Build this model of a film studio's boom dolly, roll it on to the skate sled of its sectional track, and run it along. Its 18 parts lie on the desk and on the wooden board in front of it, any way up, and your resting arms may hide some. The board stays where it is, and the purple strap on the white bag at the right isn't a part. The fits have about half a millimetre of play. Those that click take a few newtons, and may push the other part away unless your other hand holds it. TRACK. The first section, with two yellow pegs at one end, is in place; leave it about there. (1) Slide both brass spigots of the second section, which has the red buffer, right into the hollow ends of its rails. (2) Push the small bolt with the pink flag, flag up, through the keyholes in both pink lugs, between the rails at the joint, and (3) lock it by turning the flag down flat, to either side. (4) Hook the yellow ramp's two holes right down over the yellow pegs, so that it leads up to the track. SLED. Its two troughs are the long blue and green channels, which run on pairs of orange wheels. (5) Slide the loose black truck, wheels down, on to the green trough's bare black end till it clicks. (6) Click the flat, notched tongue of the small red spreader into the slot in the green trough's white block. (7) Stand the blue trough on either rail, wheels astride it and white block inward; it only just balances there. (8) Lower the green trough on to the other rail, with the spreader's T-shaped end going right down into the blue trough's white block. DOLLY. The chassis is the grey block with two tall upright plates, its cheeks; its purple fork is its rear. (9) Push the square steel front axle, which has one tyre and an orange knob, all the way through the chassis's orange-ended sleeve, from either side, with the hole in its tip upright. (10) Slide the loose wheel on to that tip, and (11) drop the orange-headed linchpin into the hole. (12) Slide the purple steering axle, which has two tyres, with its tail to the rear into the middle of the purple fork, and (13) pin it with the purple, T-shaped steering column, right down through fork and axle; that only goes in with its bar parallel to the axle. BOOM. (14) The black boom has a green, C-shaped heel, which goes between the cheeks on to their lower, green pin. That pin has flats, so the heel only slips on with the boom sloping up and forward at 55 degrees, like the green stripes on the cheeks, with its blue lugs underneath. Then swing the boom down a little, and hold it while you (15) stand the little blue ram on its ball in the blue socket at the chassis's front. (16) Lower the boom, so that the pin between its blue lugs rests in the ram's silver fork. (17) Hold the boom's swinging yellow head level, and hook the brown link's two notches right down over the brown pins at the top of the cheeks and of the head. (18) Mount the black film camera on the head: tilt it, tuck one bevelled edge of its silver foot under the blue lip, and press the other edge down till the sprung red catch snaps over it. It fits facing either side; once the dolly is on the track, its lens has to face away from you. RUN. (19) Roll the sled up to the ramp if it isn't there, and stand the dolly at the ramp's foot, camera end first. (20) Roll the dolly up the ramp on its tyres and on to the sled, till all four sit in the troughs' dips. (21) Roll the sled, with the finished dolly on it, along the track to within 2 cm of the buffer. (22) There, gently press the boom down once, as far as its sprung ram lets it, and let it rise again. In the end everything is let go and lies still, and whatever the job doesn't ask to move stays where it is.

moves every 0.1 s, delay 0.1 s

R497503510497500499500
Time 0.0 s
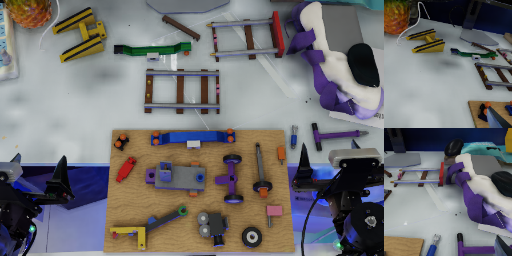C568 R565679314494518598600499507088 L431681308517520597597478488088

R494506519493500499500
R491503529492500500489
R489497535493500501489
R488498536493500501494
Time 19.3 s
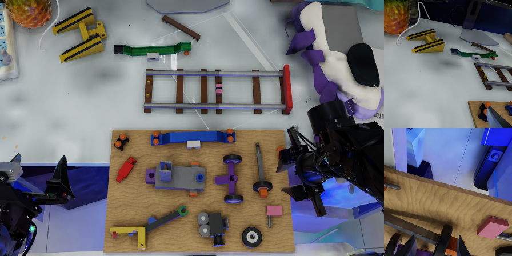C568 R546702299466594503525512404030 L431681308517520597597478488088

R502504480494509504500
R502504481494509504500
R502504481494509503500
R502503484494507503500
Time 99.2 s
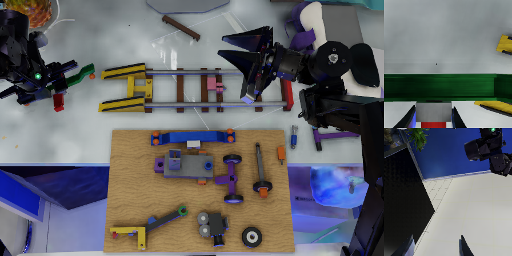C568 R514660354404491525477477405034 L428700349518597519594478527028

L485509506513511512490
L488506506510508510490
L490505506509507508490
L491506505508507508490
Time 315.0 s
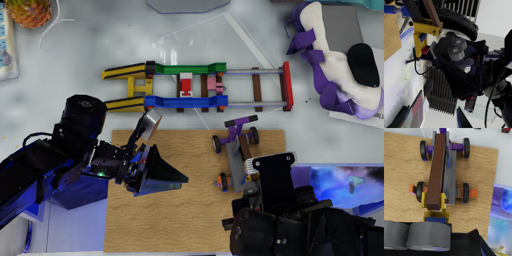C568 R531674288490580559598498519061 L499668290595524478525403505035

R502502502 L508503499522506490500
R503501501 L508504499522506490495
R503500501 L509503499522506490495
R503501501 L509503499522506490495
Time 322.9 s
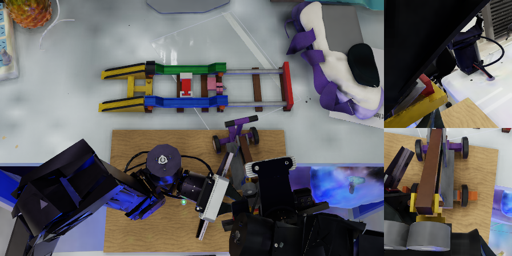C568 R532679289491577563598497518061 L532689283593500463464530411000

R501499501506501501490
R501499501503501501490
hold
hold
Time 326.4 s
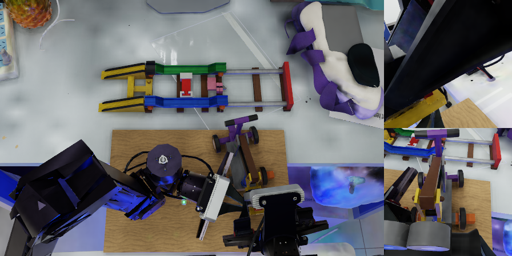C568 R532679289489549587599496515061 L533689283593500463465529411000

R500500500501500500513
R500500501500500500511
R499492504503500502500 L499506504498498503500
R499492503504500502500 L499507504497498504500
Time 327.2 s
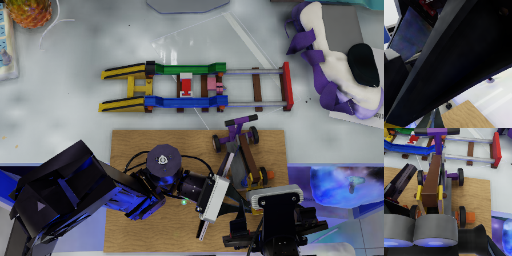C568 R532680288489549586599495515073 L532688282593499462464530412000

R501497498 L500502501
R501496495 L500503500
R501489489 L495504502
R502483485 L491505504
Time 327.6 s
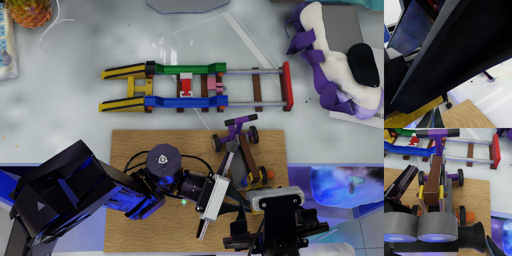C568 R532678287488549586599496515073 L532689283593500463465530411000

R498474492499503501496 L485504506499500501500
R494469500498505501500 L482503507
R493476501497504501500 L485501504
R493478505494504499491 L490500506499497502514
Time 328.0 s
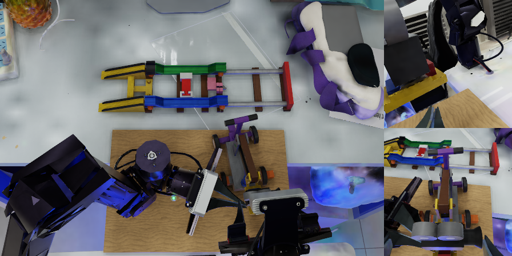C568 R529667285489548587599500513070 L527690286594500465466528410000

R491476510490505499491 L493500508497493505507
R490478510490504499494 L495501510496492506500
R494484509486502499492 L496503514495490508500
R498487510482501499493 L496503517494488510500
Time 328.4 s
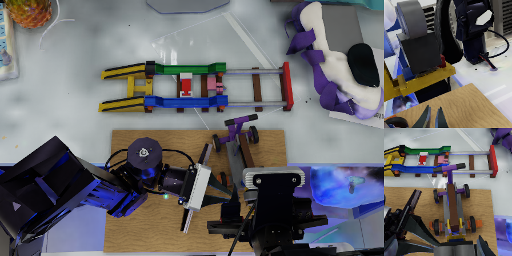C568 R526657289494556582600502506059 L524690289596504472472523407005

R501490511480499501490 L496504522494486513507
R502496510479498502493 L496506525493486514507
R503501510479497504490 L496508527494486515510
R504504510480496507493 L496508529494486515506
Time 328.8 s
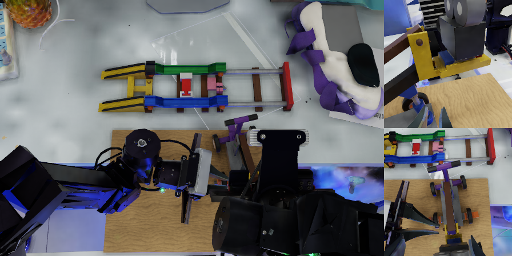C568 R527653294495573568600505502047 L522690297598517489486512402012

R505508513482495511490 L497508530495487516509
R505510515484495514493 L498509532495488516507
R504515519487495516490 L500510530495488516510
R504518523489494518493 L502511527495488516507
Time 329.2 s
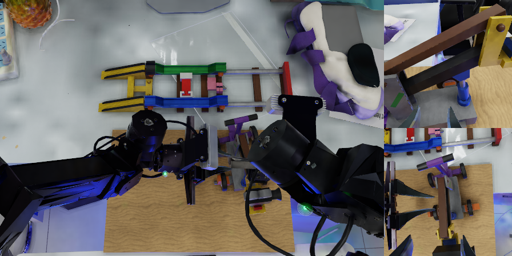C568 R533656301486585551599517499034 L521692309594535503502505400023

R503519526493494519489 L502509519496491513507
R500518527497494520492 L502508511496494510500
R497513522499494516500 L502508505497496507500
R496513524500494516493 L501505502498498503500
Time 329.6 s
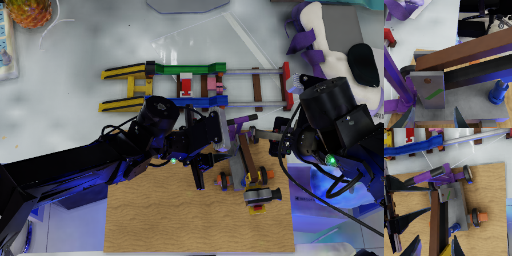C568 R537664311469585542594535497022 L521694316586549512513502401031

R497516528499495516494 L501503500
R497517528499495516500
R495515529499495516493
R494515530499495516494
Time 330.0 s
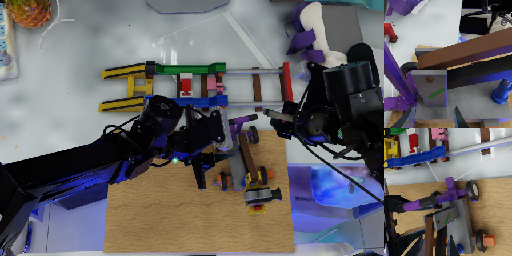C568 R539672321456581539587549497015 L521695317585550513514502401031

R495516530498495516500
R494516530497495516500
R493515531496495516500
R492511530497496516500
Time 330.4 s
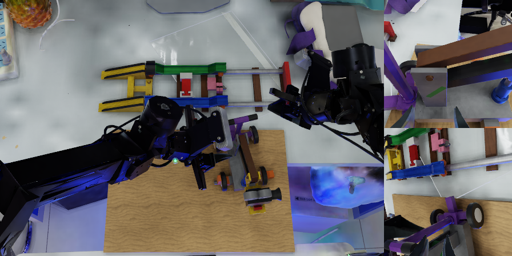C568 R539680332443576532579562494011 L521696317585551513514501401031

R491509527496497514495
R491506523495497513495
R491504519495498511500
R493503515496498510500
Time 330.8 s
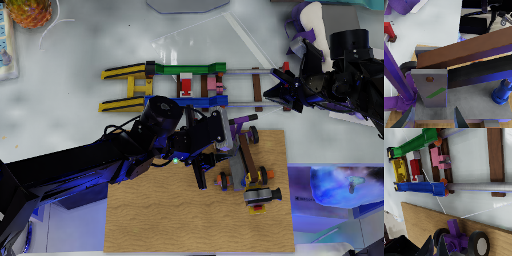C568 R538687342434571526571570489003 L521696317585550512514501401031

R493501512497498509500
R494498506498498507500
R493497504498498507496
R493498505498499507500
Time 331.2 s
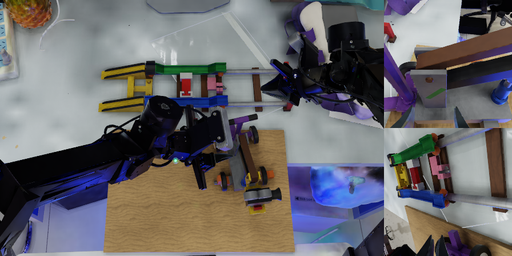C568 R537689346431569523568572486001 L521695317586550512514501401031

R494499506498499507500
R494498506498499507500
R494497507498499507500
R494498505498498507500
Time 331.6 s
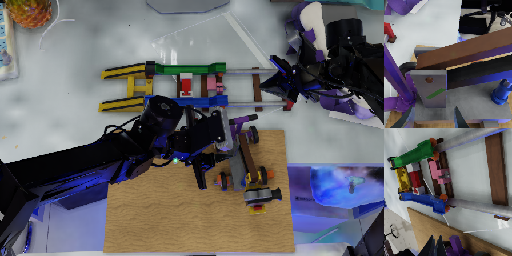C568 R537690349430568521566573484000 L521695317586550512514501401031

R494497503499498507500
R495495500500498506500
R495494500501499505500
R495494500501499505500
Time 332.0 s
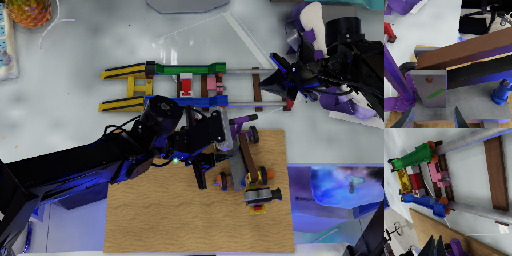C568 R536691350428567519565574482000 L521695317586550512514501401031

R495494500501498505500
R495494499500498505500
R496495499500499503500
R498498500
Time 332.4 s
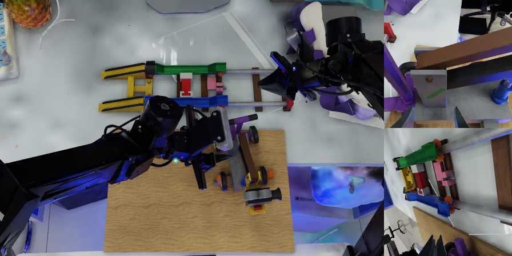C568 R536690350426565519562576483000 L521695317586550512514501401031

R498499500
hold
hold
hold
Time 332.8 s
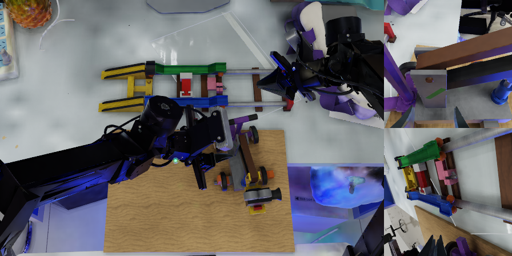C568 R535690350426564519562577483000 L521695317586550512514501401031

hold
L503501501
L506503501
L509505501
L510505501
L508504502
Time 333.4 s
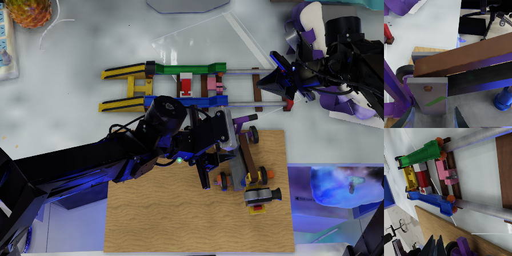C568 R535690350426564519562577483000 L524697317586550511513500401031

L505503502
L505503502
L506504502
L506504502
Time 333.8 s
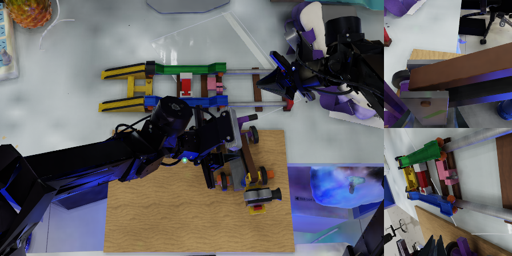C568 R535690350425564519562577483000 L526698317586550511513500401031

L504503502
L503502502
L502501502500499500468
L501501501500499500468
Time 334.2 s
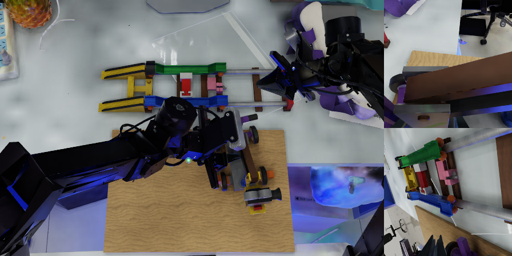C568 R535690350425564519562577483000 L528699318586550511513500401027

L500501501500499500479
L500500501501499500479
L500500501501499500479
hold
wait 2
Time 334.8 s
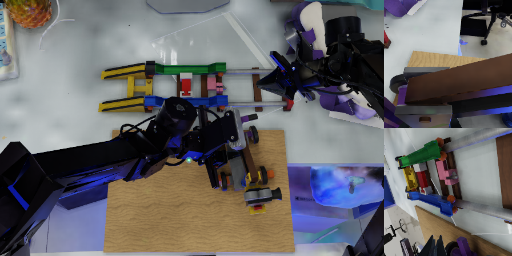C568 R535690350425564519562577483000 L528699318586550512513500401022

hold
hold
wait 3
L500497500
L500494500
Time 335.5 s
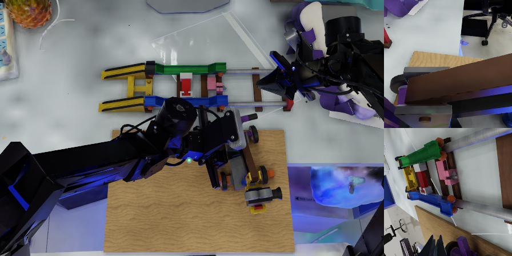C568 R535690350425564519562577483000 L528699318586550512514500401022

L497485501500499500490
L495475503500498499490
L484472511500493498490
L477469518501488496490
